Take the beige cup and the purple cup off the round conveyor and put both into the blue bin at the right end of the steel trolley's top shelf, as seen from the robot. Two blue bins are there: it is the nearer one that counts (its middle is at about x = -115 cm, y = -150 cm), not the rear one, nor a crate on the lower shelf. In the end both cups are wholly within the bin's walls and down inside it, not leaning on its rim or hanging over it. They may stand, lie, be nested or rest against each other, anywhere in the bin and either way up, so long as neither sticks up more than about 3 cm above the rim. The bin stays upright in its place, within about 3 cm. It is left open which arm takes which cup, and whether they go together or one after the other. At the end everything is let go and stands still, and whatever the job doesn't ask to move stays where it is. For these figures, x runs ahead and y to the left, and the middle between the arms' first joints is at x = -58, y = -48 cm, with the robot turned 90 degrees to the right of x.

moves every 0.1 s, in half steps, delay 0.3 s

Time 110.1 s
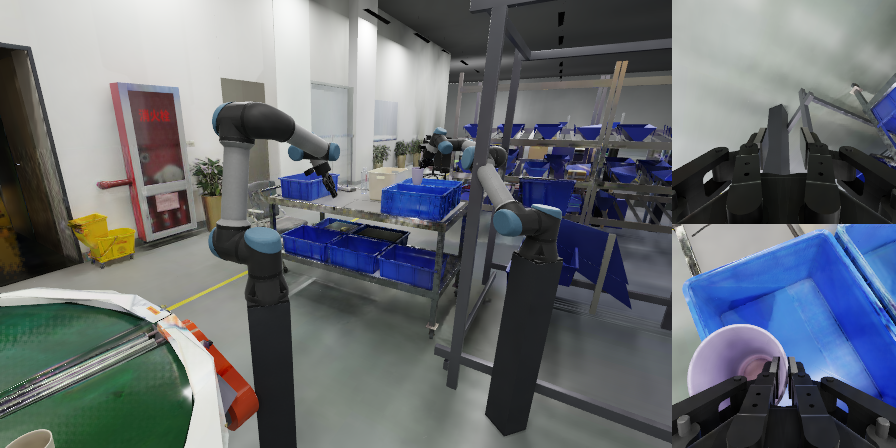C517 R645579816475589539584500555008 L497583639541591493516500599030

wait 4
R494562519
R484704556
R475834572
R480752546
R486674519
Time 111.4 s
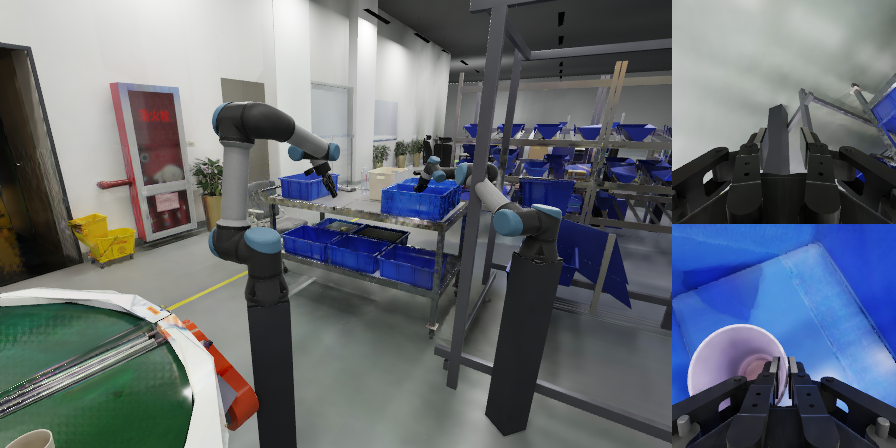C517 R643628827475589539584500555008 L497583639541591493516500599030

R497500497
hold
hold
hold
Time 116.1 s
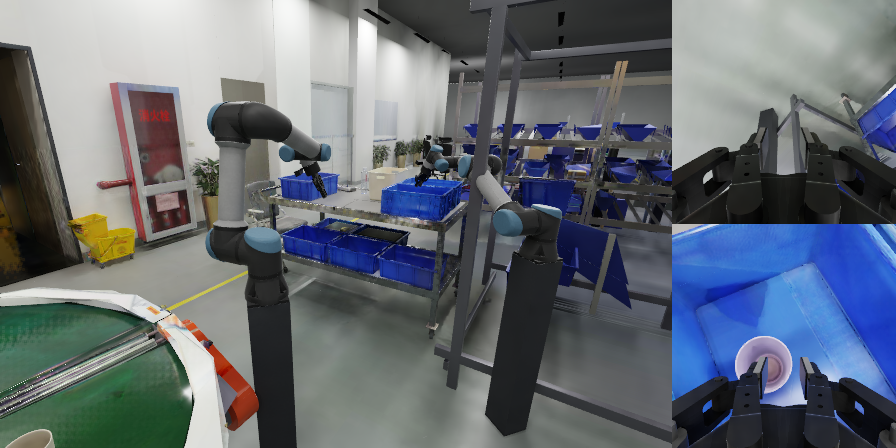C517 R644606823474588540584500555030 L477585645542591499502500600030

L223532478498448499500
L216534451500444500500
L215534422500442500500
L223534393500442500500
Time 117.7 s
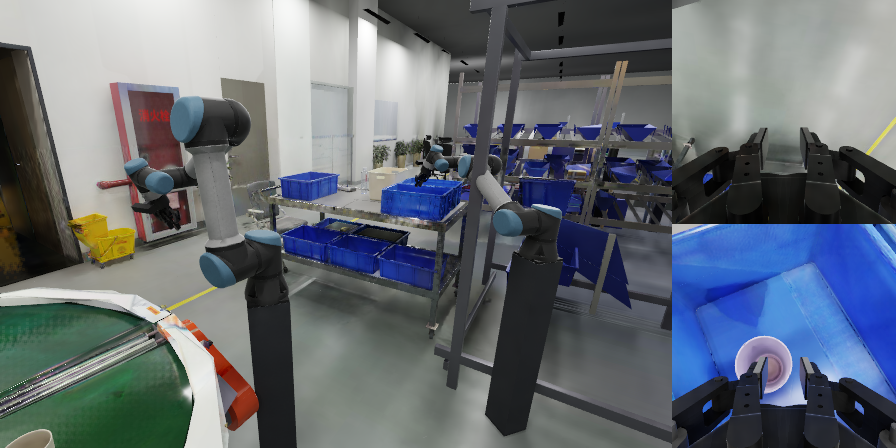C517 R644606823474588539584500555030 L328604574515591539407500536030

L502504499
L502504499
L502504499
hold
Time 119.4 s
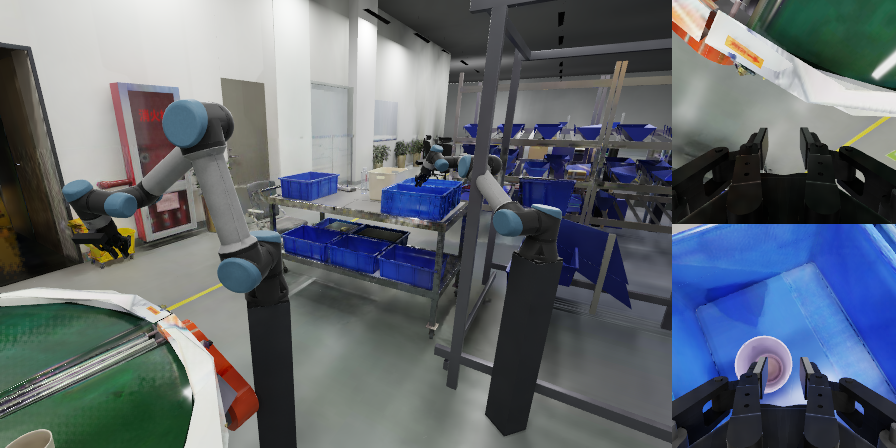C517 R644606823474588539584500555030 L300616514496591542401501490030

L515538303500464500500
L536540304500464500500
L561546282500460500500
L556540308500464500500
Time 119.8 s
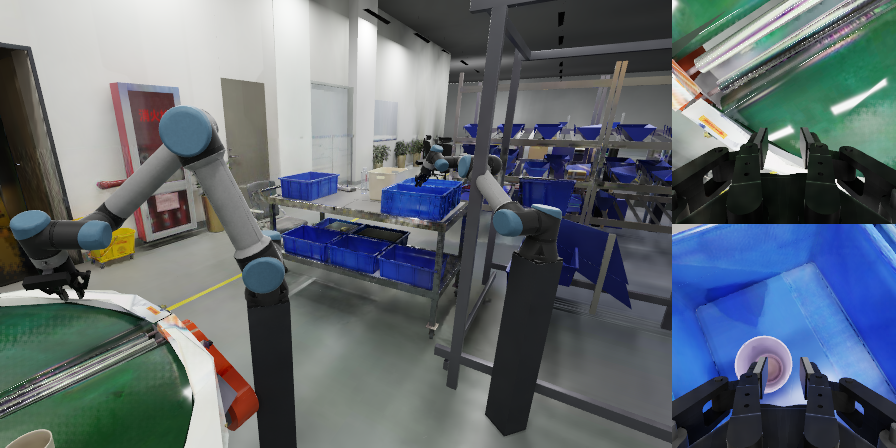C517 R644606823474588539584500555030 L299626462482591538410500457030

L572538323500466500500
L593542315500462500500
L637558263500450500500
L639552301500456500500
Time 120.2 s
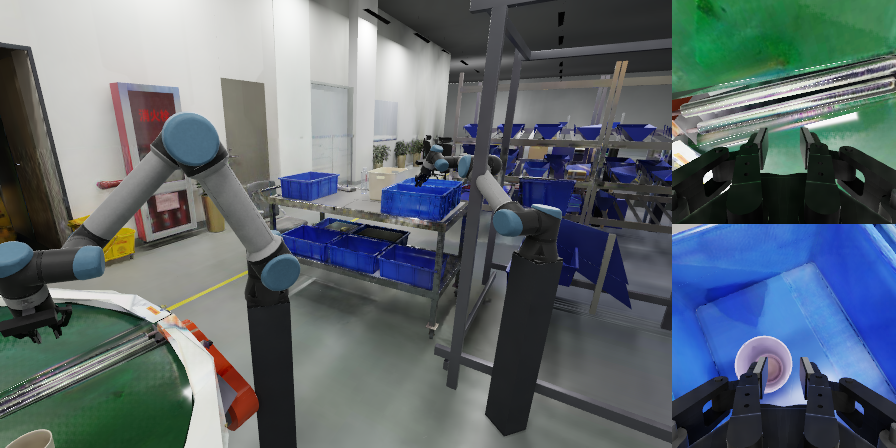C517 R644606823474588539584500555030 L309633432475591534420501440030

L633546334498464499500
L616538371498470499500
L591530408500478500500
L555518445500486500500
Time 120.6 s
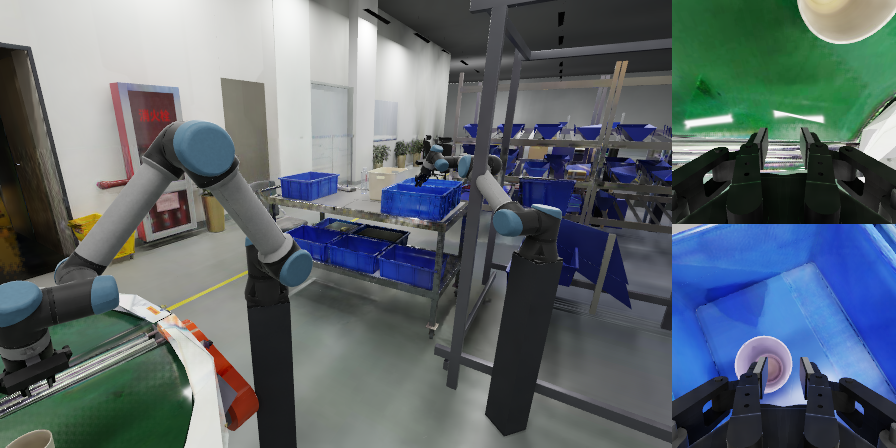C517 R644606823474588539584500555030 L331641397467591527438501421030

L522508473
L505502491
L499502496
hold
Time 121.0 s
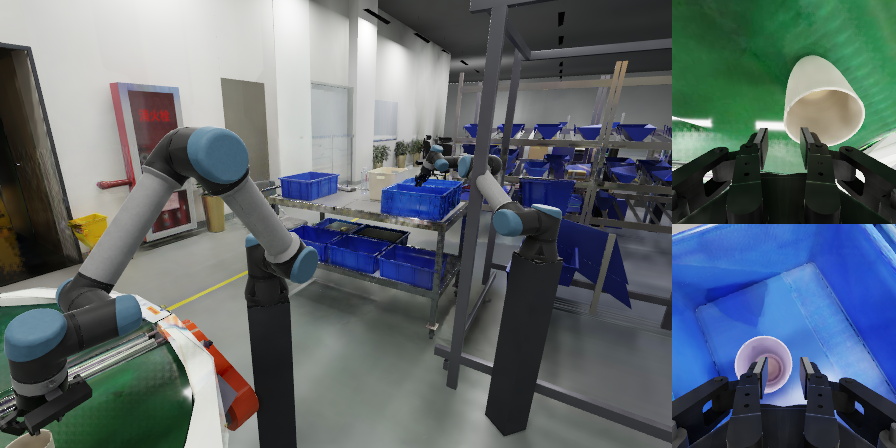C517 R644606823474588539584500555030 L346646381464591522449501414030

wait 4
L498512499
L498524499
L498524501
L497524503
L497528503
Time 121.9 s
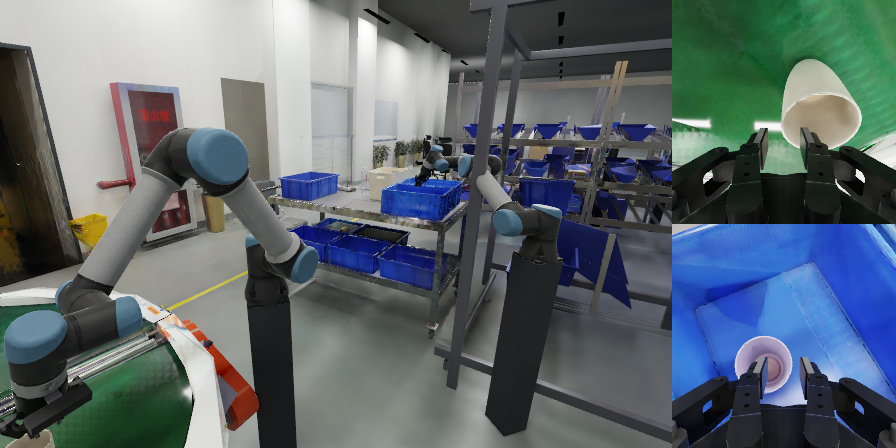C517 R644606823474588539584500555030 L346647381464591522449500414030

L497526503
L498528506
L496528505
L496526505
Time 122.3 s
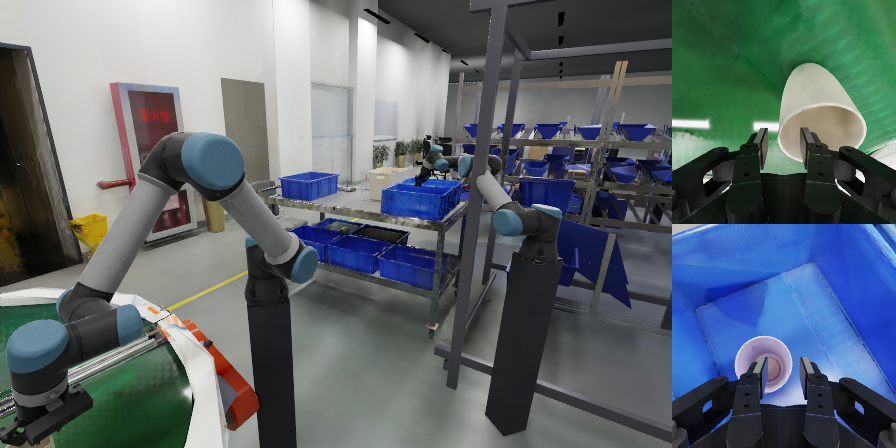C517 R644606824474588539584500555030 L346652381464591521449500414030

L499516504
L499510504
L499506504500500500470
L499502504500500500470
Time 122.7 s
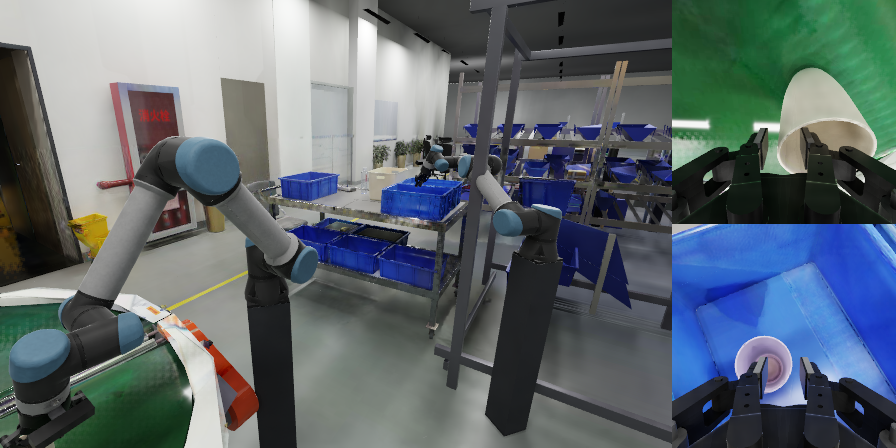C517 R644606824474588539584500555030 L345656381464591521449500414030

L501500504500500500472
L501498504500502500486
L501486504500502500493
L501474502500500500493
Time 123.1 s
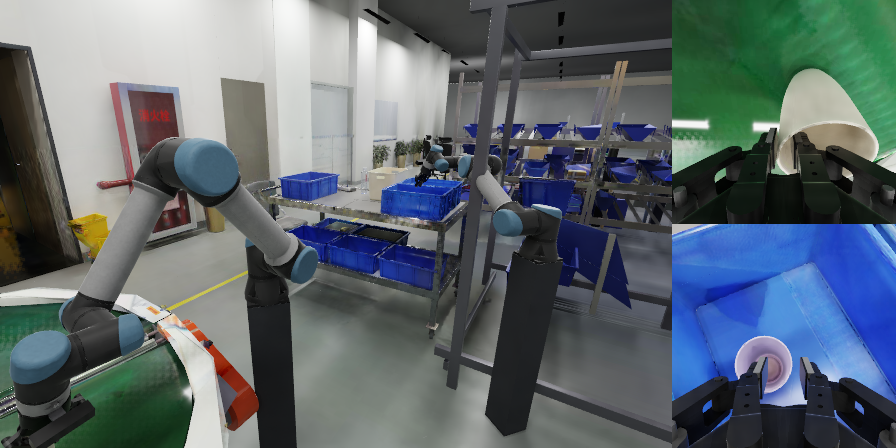C517 R644606824474588539584500555030 L345657381464591521449500414008

L499464502500500500493
L499464502
L499462502
L498460499
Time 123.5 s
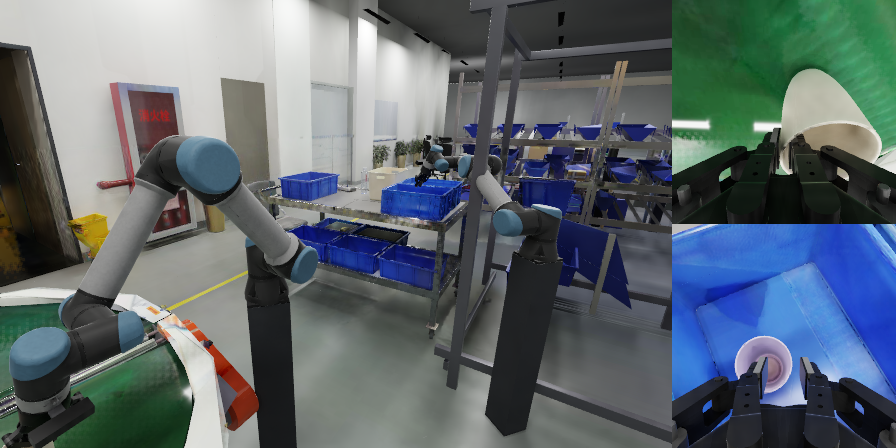C517 R644606824474588539584500555030 L345654381464591521449500414008

L498460499
L496470499
L496482499
L497490497
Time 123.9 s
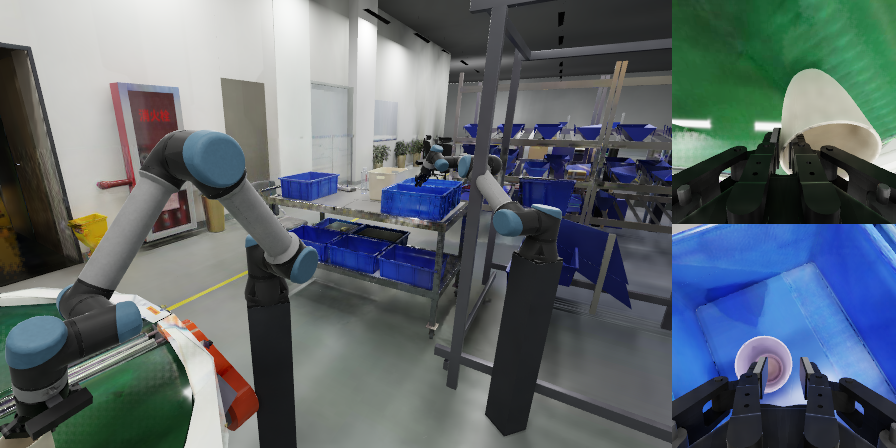C517 R644606824474588539584500555030 L346648382464591522449501414008

L499492498
L498492499
L498494499
hold
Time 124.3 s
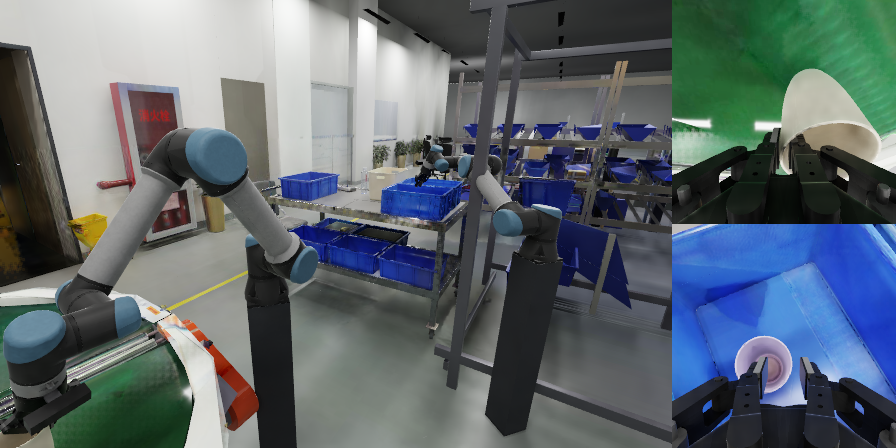C517 R644606824474588539584500555030 L345647381464591522449500414008

hold
hold
L492498506
L472492523500506500493
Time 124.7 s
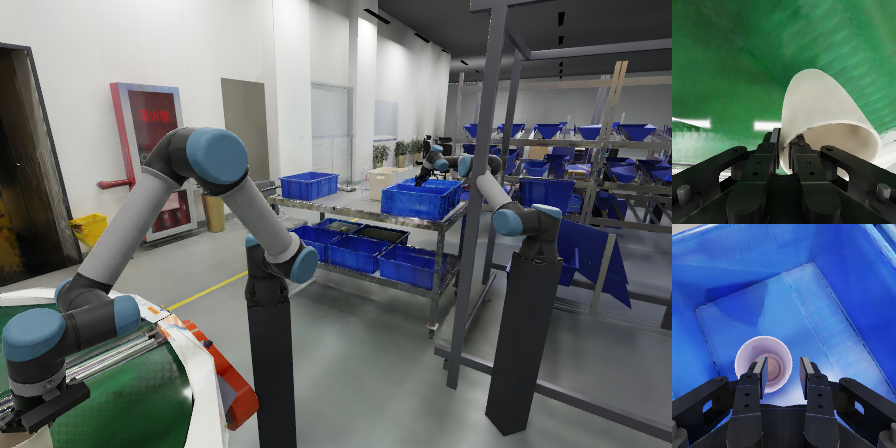C517 R644606824474588539584500555030 L345646381464591522449500414008

L443484552500514500493
L415474586500522500493
L393468619500526500493
L380460650500532500493
L373456680501538498493
L375450710501544498493
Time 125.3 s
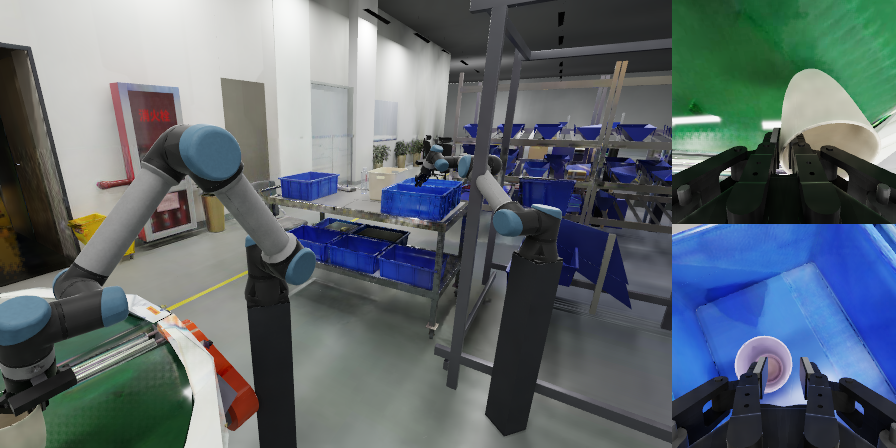C517 R644606824474588539584500555030 L334642392466591525441500419008

L384448735501546498493
L400446758502548501493
L421446773500550500493
L446446786500552500493
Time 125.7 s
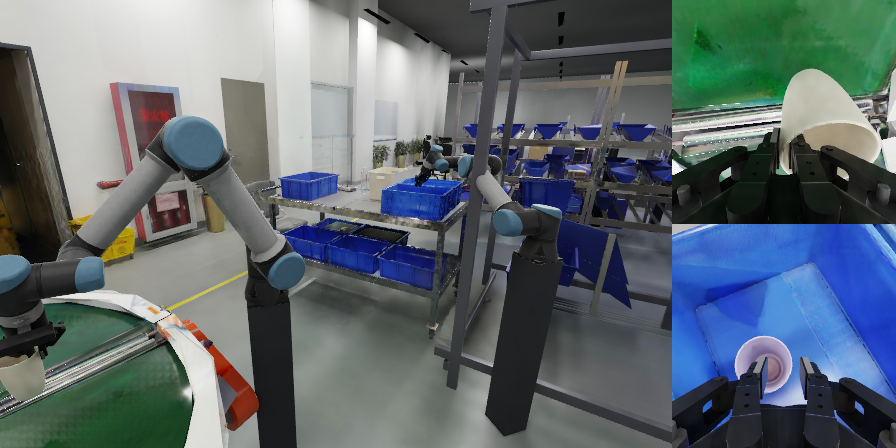C517 R644606824474588539584500555030 L308632431475591533421500439008

L474446790501554498493
L502448788501554498493
L528450777501552498493
L554454761500550500493
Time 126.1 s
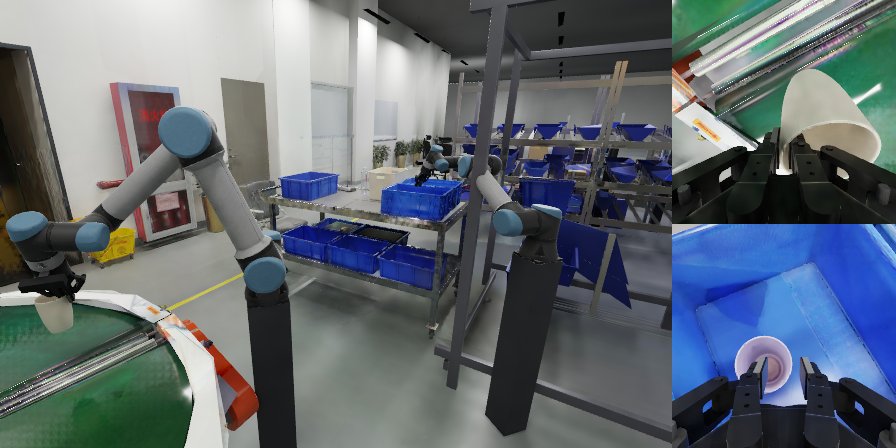C517 R644606824474588539584500555030 L296622482486591540405500468007

L574458742500548500493
L587462717500546500493
L593466689501542498493
L593472660501538498493
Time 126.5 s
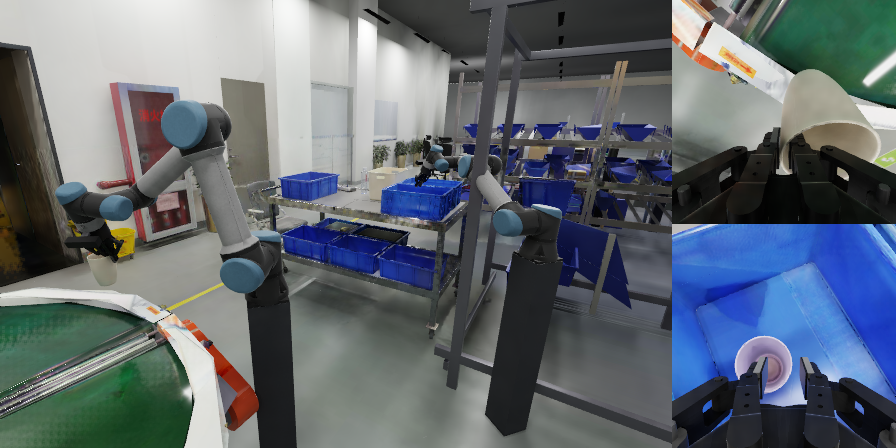C517 R644606824474588539584500555030 L303612531500591542400499501007

L589478632499532498493
L579482602498526499493
L562488572500518500493
L540494541500510500493
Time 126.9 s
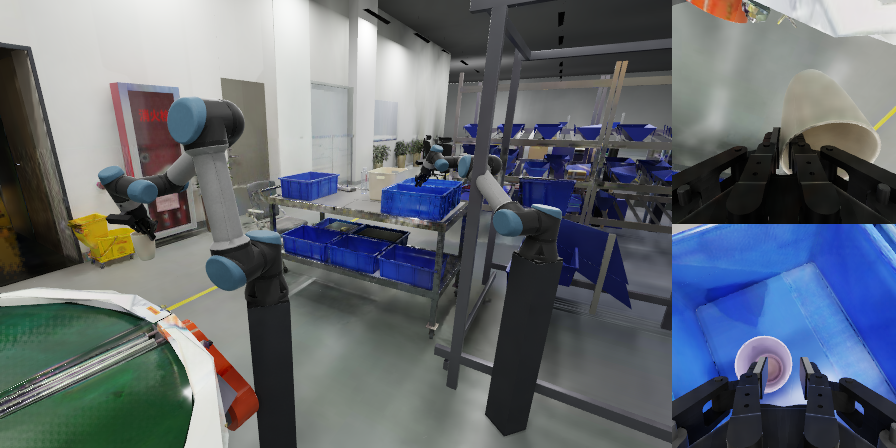C517 R644606824474588539584500555030 L319606563511591541403500526007

L518500518
L505502504
L502504499
L502504499
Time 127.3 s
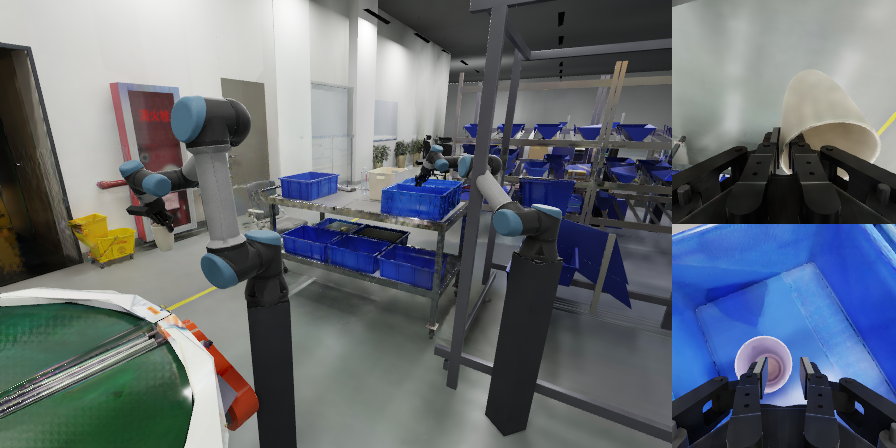C517 R644606824474588539584500555030 L328604573514591540406499534007

L502504499
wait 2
L504502507501502498493
L516500532501508498493
L534498568500516500493
L557494604500524500493
L582492634500532500493
L609488656500540500493
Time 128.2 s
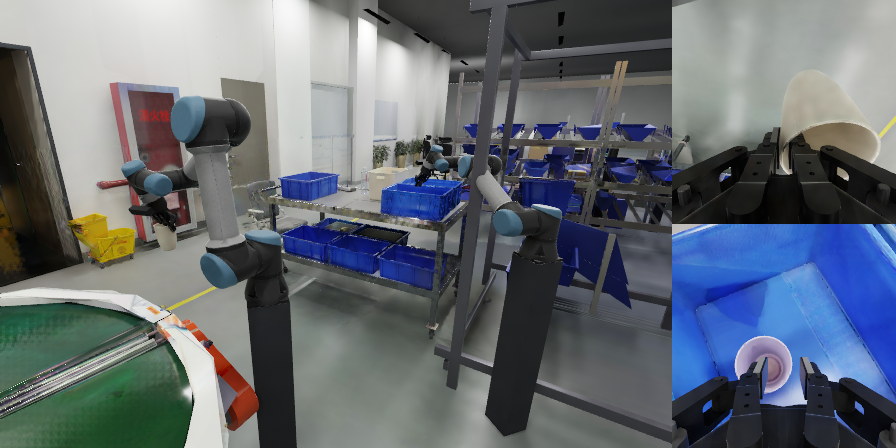C517 R644606824474588539584500555030 L331604578516591539407500538007

L638488671500546500493
L668486675500548500493
L699486674500552500493
L729484664500554500493
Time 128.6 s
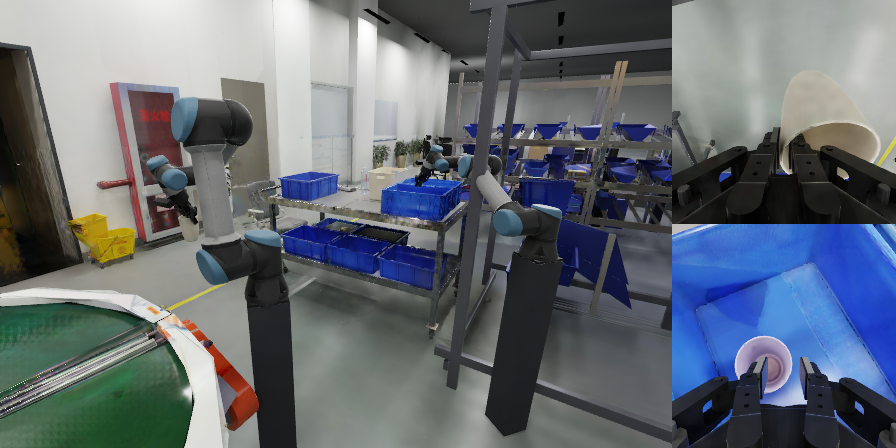C517 R644606824474588539584500555030 L349602604525591534419500558007

L753486648500558500493
L771486622500558500493
L785486595500558500493
L791484565500556500493
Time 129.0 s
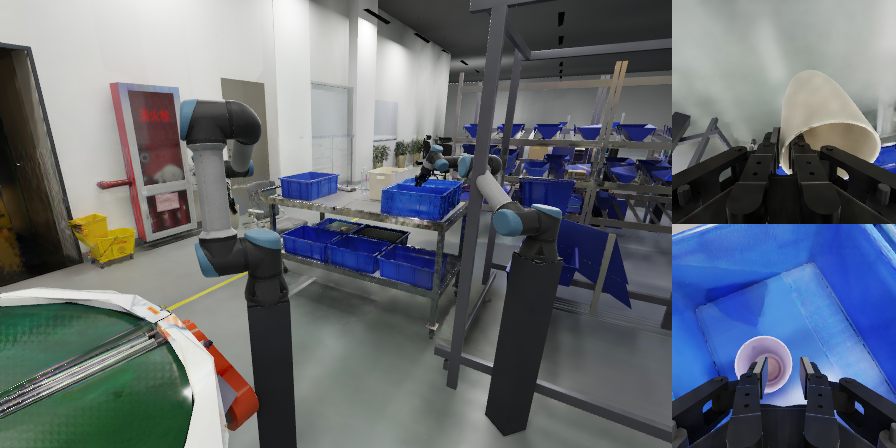C517 R644606824474588539584500555030 L390600634535591524443500582007

L789484538500554500493
L776486511500552500493
L758488487500548500493
L731490471500544500493
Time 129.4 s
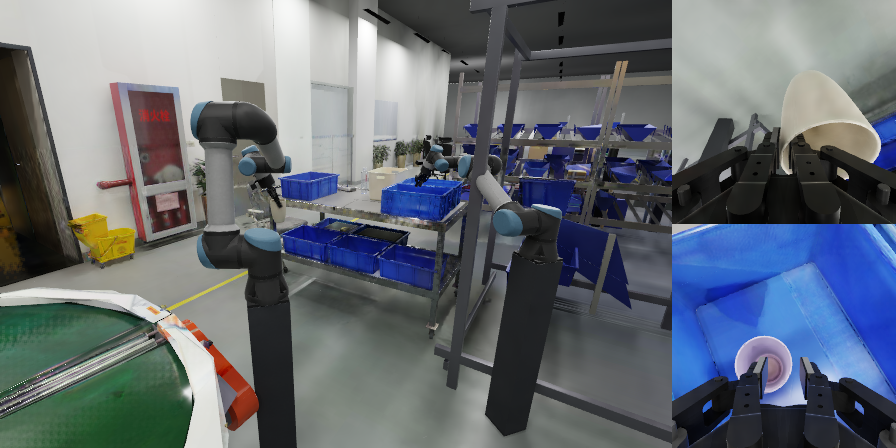C517 R644606824474588539584500555030 L443597648541591509476501597007

L698490462500536500493
L659492461500530500493
L616494465500522500493
L571496477502514501493
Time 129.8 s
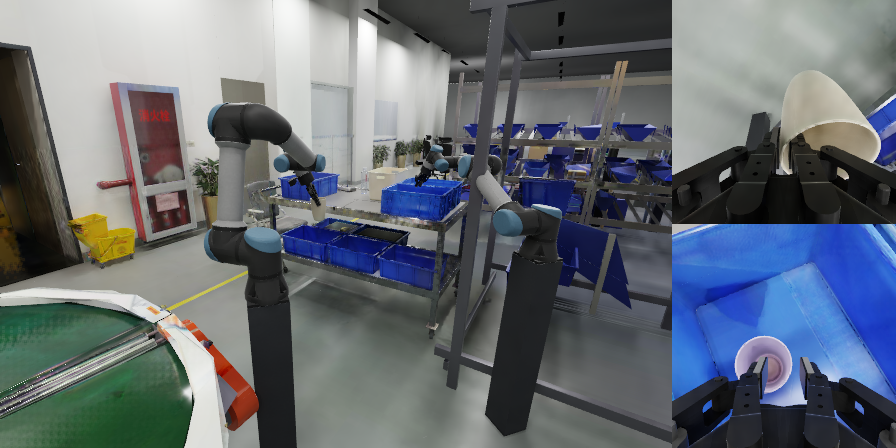C517 R644606824474588539584500555030 L486595643542591497505501600007

L532498490
L508500500
hold
hold
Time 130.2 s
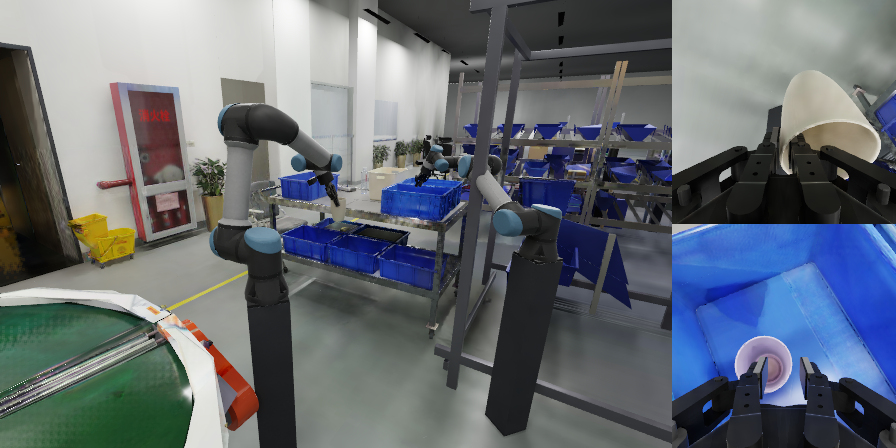C517 R644606824474588539584500555030 L502594638542591493515500599007

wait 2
R478498489500498500500
R417490462500490500500
R332478418500480500500
R248464365500470500500
R315470397500478500500
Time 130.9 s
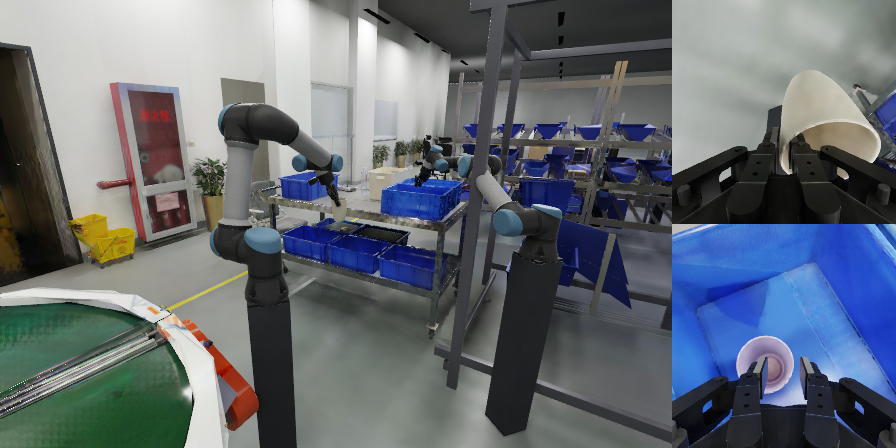C517 R640606821474588539583500556030 L502595638541591494515500599007

R289466360500474500500
R243458301502466501500
R274462322502470501500
R278458290502468501500
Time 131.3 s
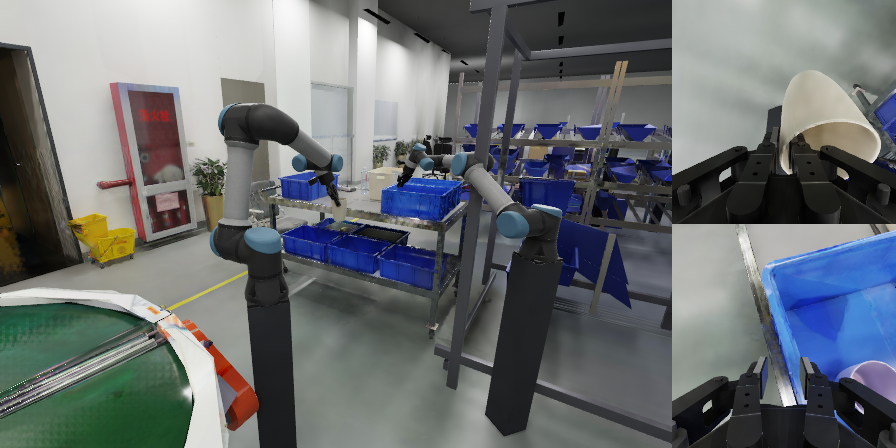C517 R605603802469589534574500568030 L502595638541591494515500599007

R261456231500462500500
R292462261501466502500
R321460246501466502500
R325458206501464502500
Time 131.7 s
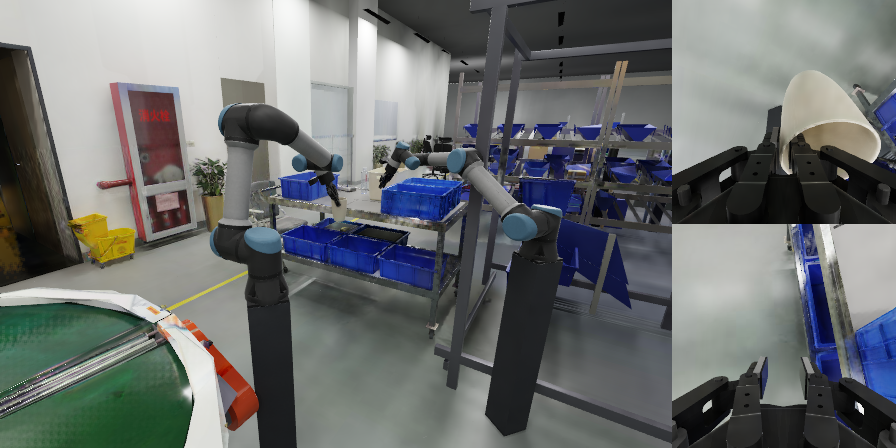C517 R557597759462589525556500583030 L502594638542591494515500599007

R350462240500468500500
R386466253502472501500
R404468243502470501500
R417470274501474502500
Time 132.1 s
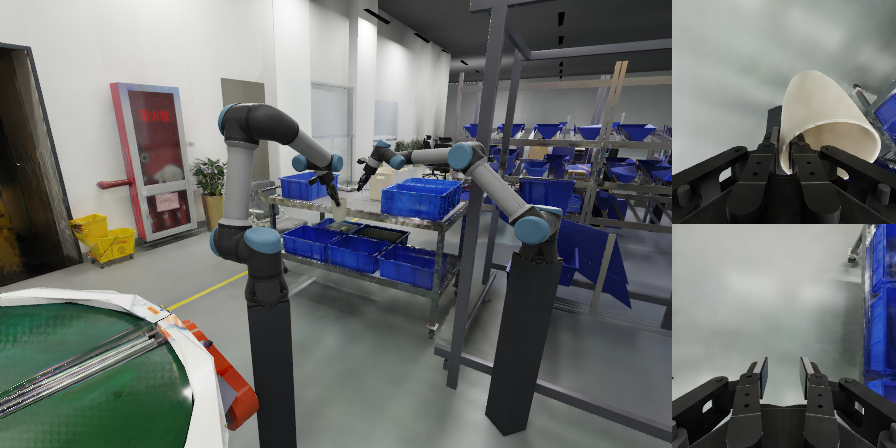C517 R529592716457589518539500592030 L502594638542591494515500599007

R446472318499478502500
R462476343499482502500
R464476344500482500500
R487484430502492501500
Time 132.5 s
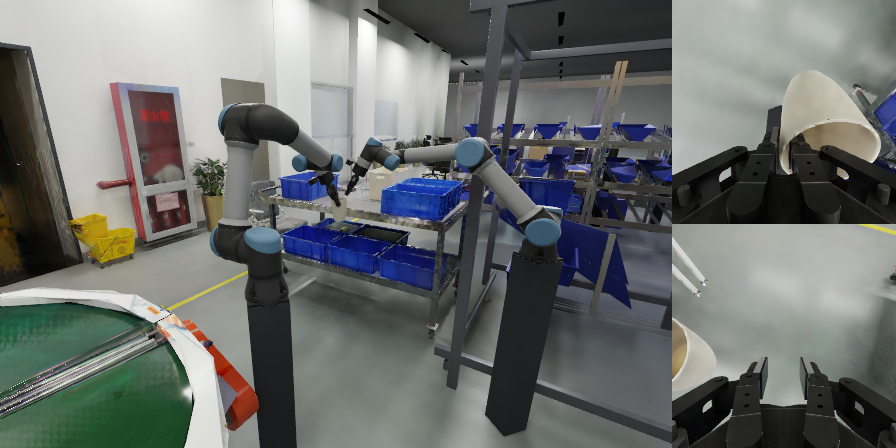C517 R513588675455589510523500597030 L502594638542591494515500599007

R496490476
R491482460 L503494505
R499494496 L503494505
R499494496 L501496502
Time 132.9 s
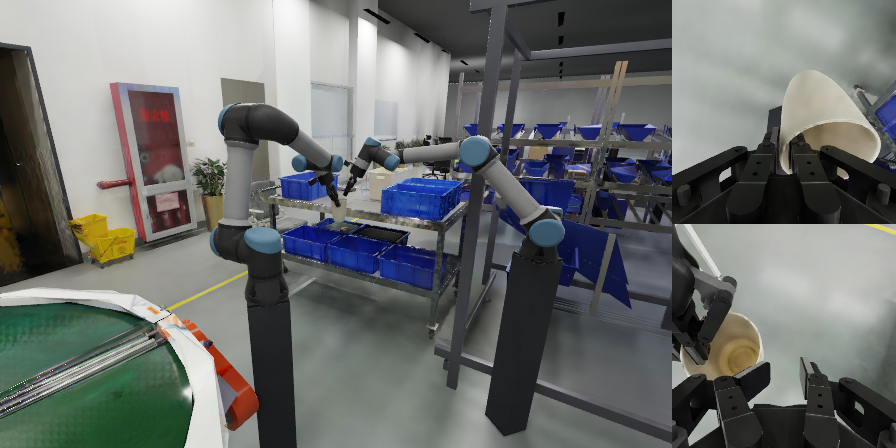C517 R508586656454589507515500599030 L502595638541591493515500599007

R499494496
R499494496
R499494498
R501494498
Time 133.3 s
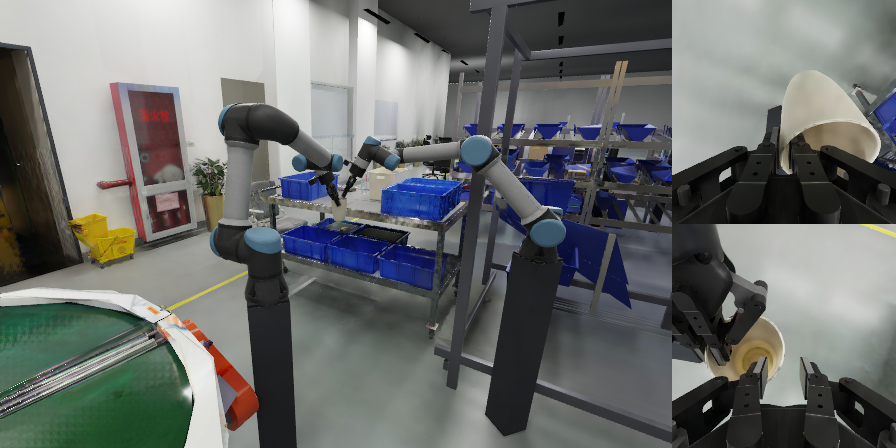C517 R508586656454589507515500599030 L502594639542591494515500599007

R501496498
hold
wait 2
R485518500
R462554502
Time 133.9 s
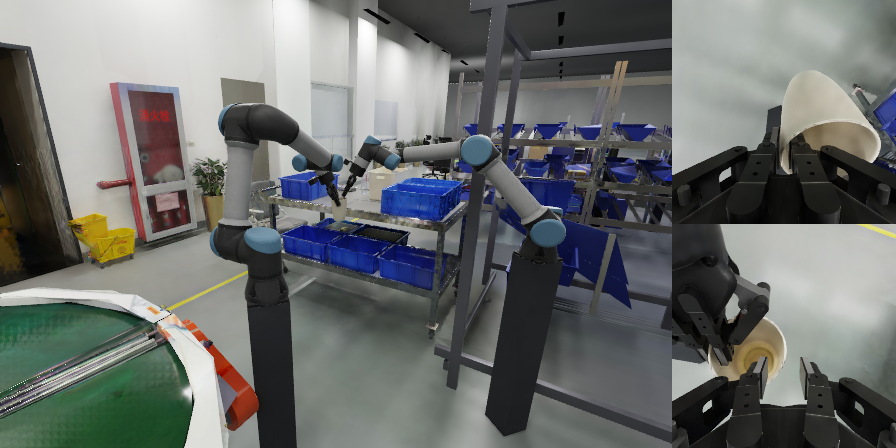C517 R508585656454589507515500599030 L502594638542591494515500599007

R454570501
R470550502
R491520502
R499508502
R499508502
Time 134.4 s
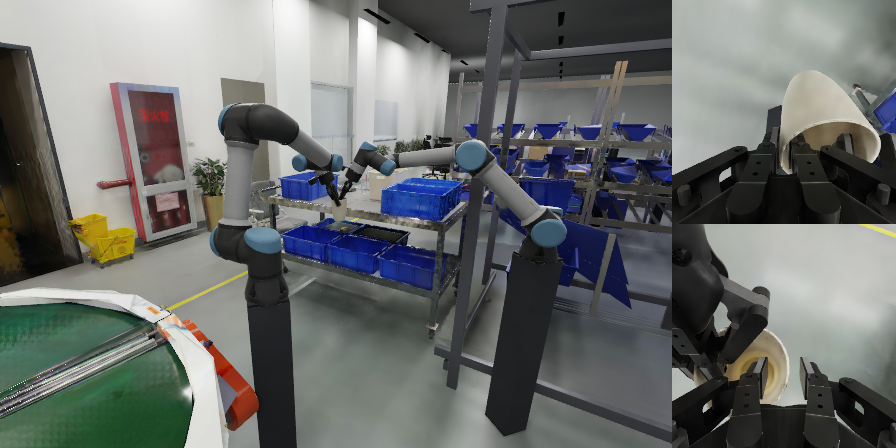C517 R502594656454588507515500599030 L502594638542591494515500599007

R499508502
R499508502
R500506500
hold
hold
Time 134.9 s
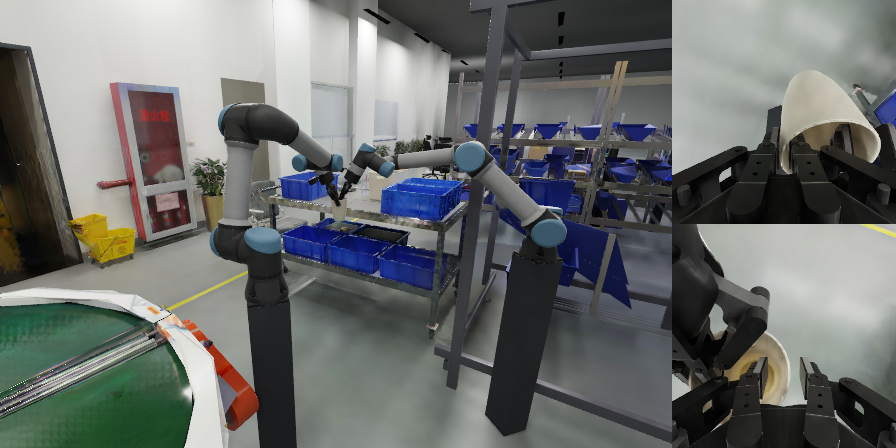C517 R502594656454588507515500599030 L502594638541591494515500599007

R500500500500500500470
R500498500500500500470
R500498500500500500473
R500498500500500500489
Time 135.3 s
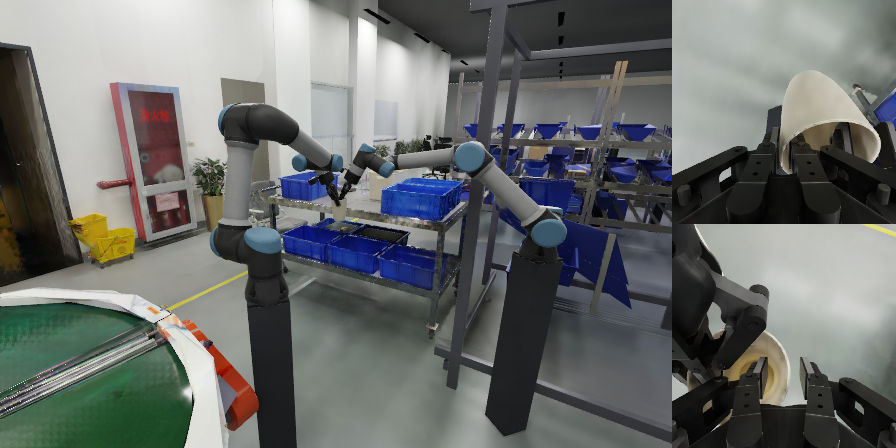C517 R502594656454588507515500599027 L502594638541591494515500599007

R500500500500500500491
R500500500500500500491
R500500500500500500491 L502498501500500500523
L500498500500500500523
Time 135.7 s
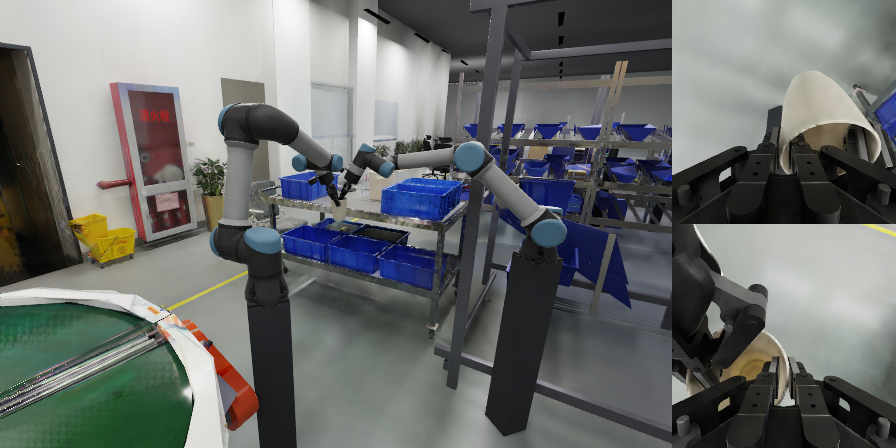C517 R502594656454588507515500599009 L502594638541591494515500599008

L500496500500500500523
L499496502500500500512
L495486503
L491476504
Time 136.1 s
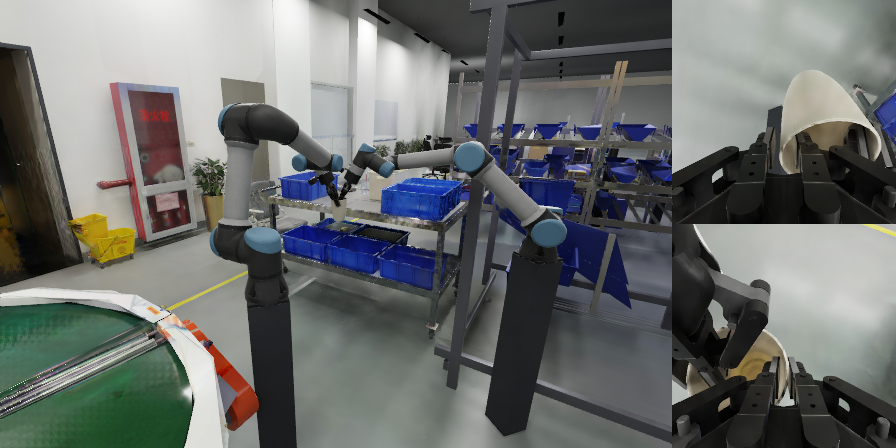C517 R502594656454588507515500599008 L502594638541591494515500599029

L489468503
L489468503
L488468505
L486466504
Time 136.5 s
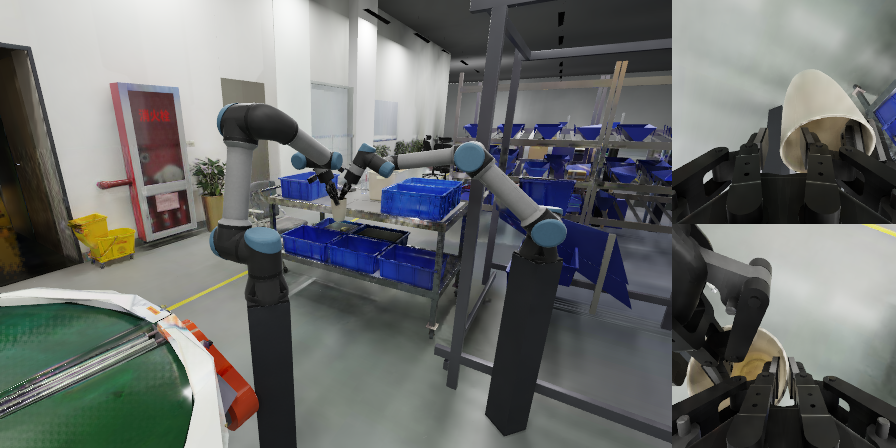C517 R502594656454588507515500599008 L501591638541591493515500599030

L486466504
L489472503
L493484504
L497492503
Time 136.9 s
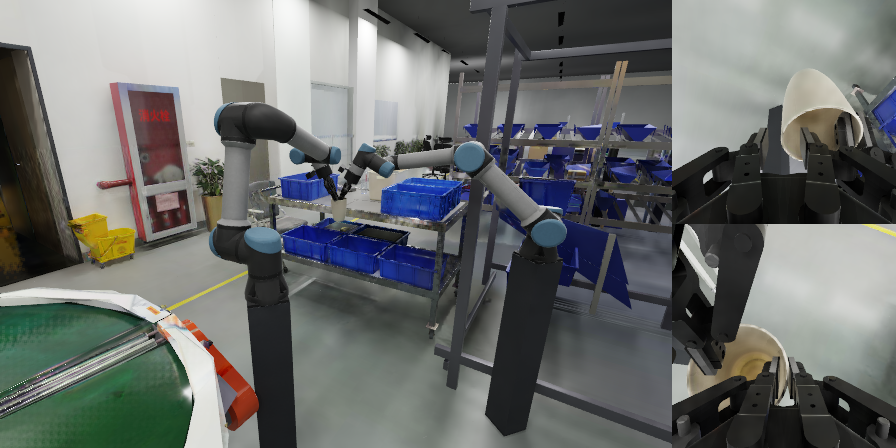C517 R502594656454588507515500599008 L499586639541591493515500599030

L499496504
L499496502
hold
hold
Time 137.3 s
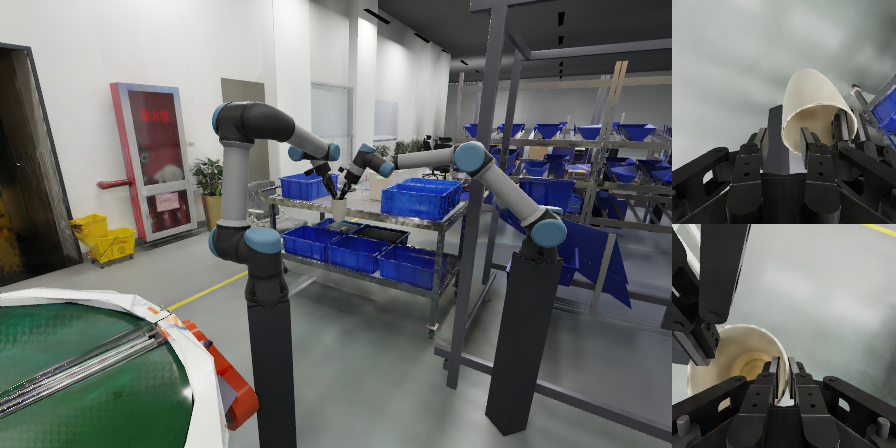C517 R502594656454588507515500599008 L497584639541591493515500599030

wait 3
R507498521500504500492
R524494582500512500492
R556488668500524500492
R597482755500536500492
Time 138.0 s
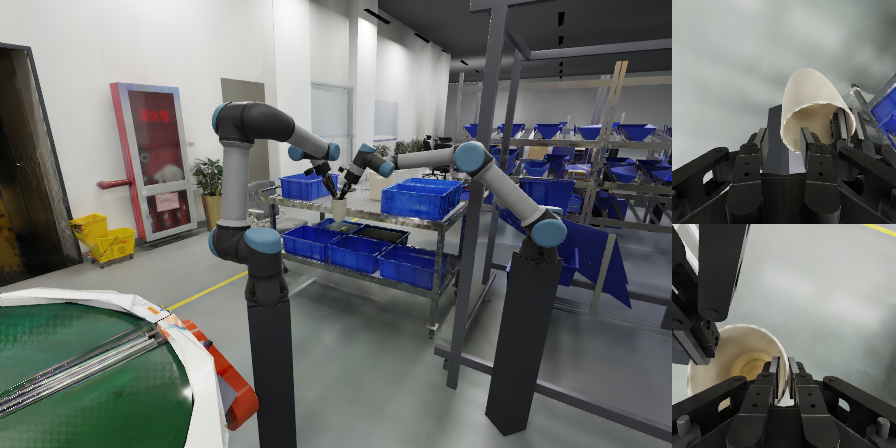C517 R502594656454588507515500599008 L497583639541591494515500599030

R643478818500548500492
R607486720500534500492
R641484741500538500492
R699480784500546500492
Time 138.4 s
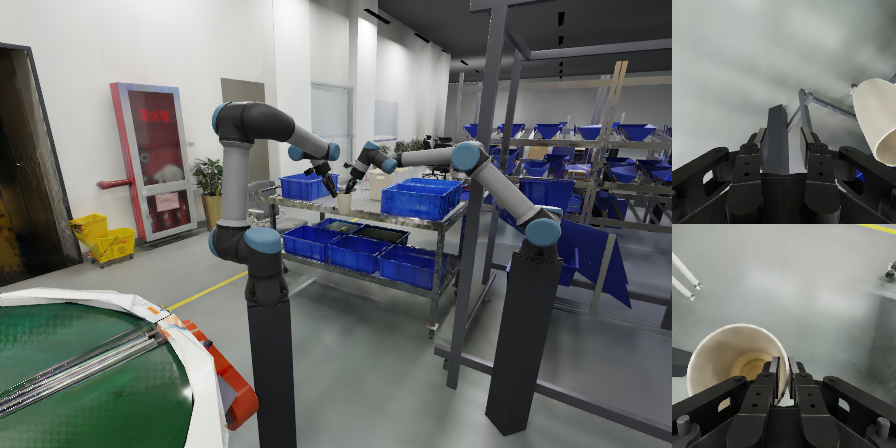C517 R517591696456588517535500594008 L497583639541591494515500599030

R678480749500540500492
R710480740500542500492
R767478758500550500492
R737482725500544500492
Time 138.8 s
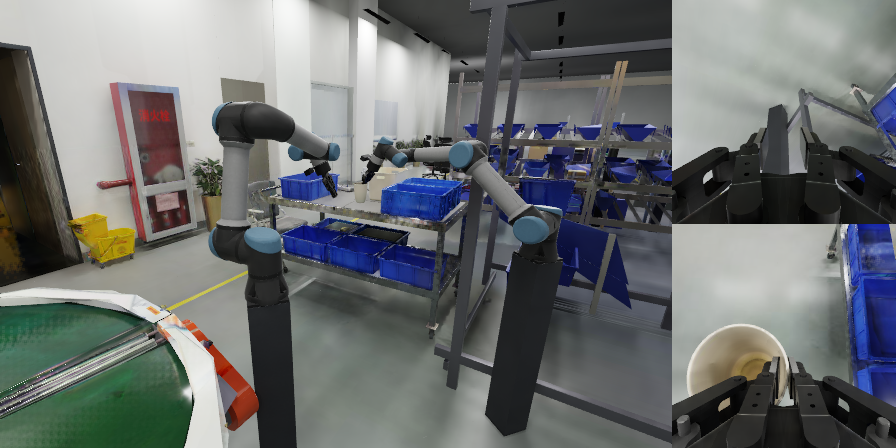C517 R549588744462588528559500581008 L497583639541591494515500599030

R750482693500542500492
R793480689500546500492
R759482662500540500492
R745484625500538500492
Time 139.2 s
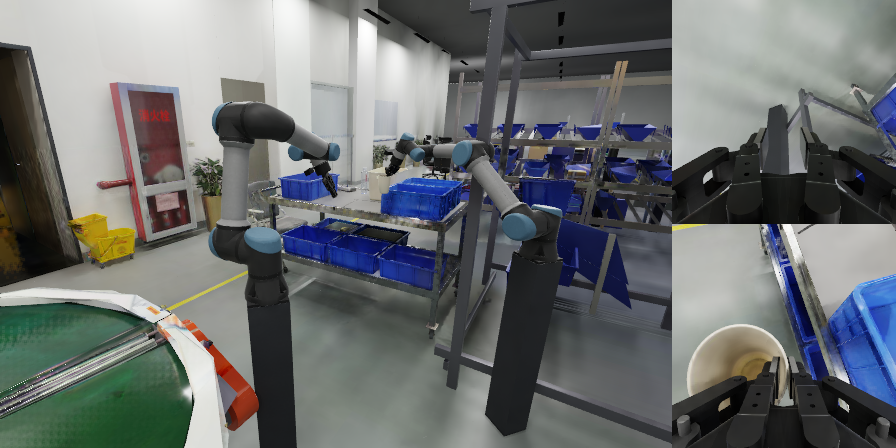C517 R586585779470588536576500565008 L497583639541591494515500599030

R756484609500538500492
R725486594500532500492
R684490563498526501492
R658490546498522501492
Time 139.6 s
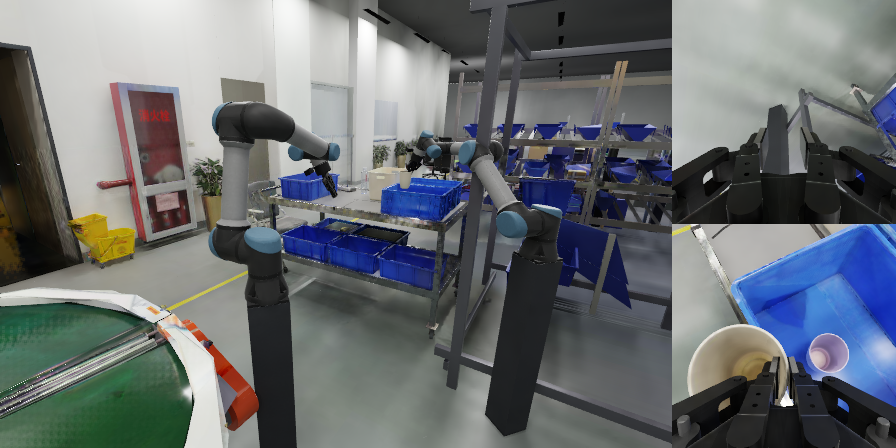C517 R639581809481588543591500541008 L497583639541591494515500599030

R656490543500522500492
R570496518500508500492
R519496506
R504496501
